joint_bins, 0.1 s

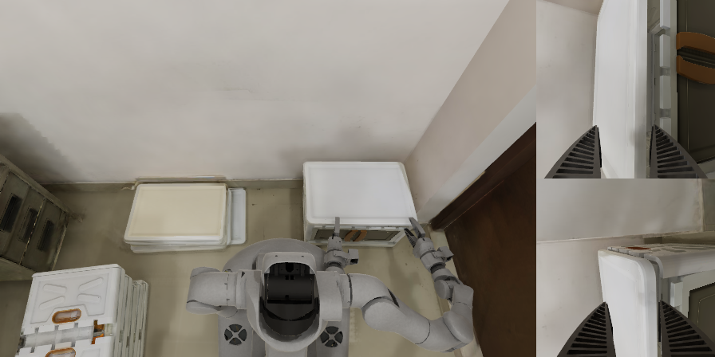R joints -92 -56 16 -61 139 -40 26, 399 -587 347, 92 14 -36, -37 4 -93, 64. L joints 54 -20 77 -64 67 67 10, 396 -251 347, 91 -18 -38, -39 -3 -92, 67. Camera -176 36 1725, 51 2 -86, 2 -100 -2

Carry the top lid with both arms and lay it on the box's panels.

122 128 133 124 130 129 127 137 129 129 131 124 131 132 124 146
